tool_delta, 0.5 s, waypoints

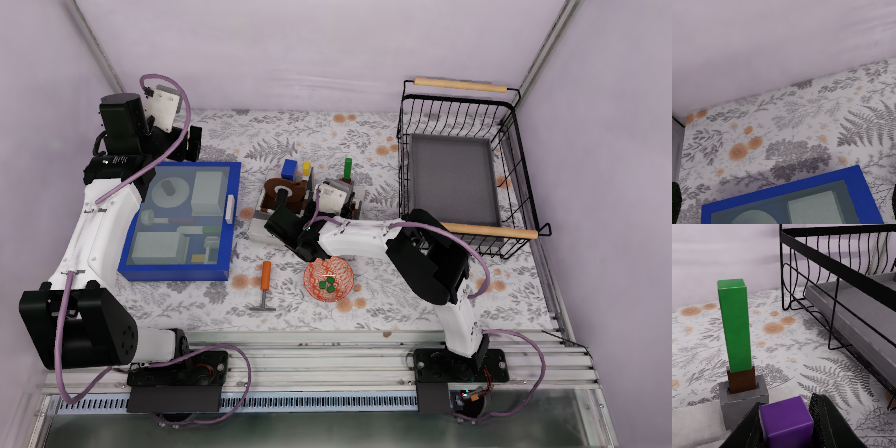R 53 786 525, 47 19 86, 88 -5 -47, 16. L -307 630 587, 5 47 88, 97 19 -16, 94. Camera 937, 3 87 50, 100 -4 0

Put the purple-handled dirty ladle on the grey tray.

R624524503495483474485 L500500500500500500500
